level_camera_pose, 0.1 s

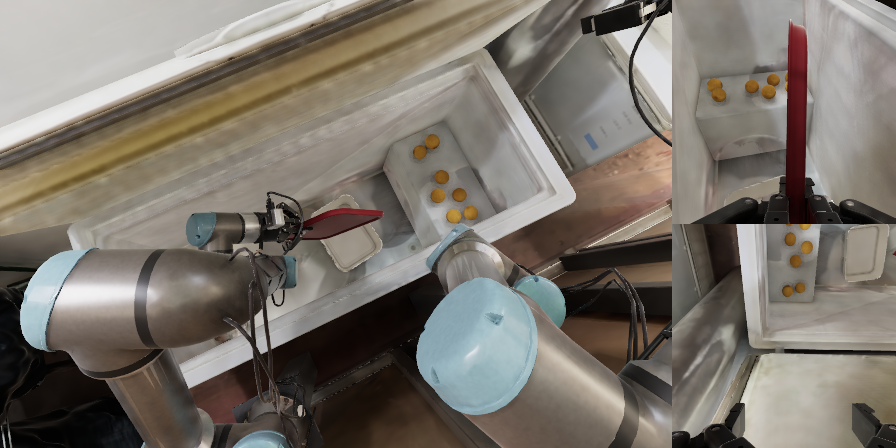R 415 489 417, -21 87 45, -90 1 -44, 88. L -81 998 181, 71 69 14, 20 -1 -98, 12. Camera 1551, 0 98 19, 100 0 0
R604622354479587545410501456088 L480749295571569514520499402012

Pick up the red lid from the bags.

L481744295575564518522501403000
